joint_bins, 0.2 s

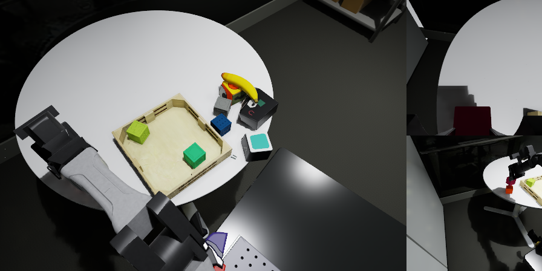R joints 1 142 126 -27 0 0, 628 10 125, 73 1 -68, 1 -100 0, 42. Camera 160 12 767, 33 -39 -86, -75 -66 1

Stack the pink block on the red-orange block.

129 130 129 127 129 129 132
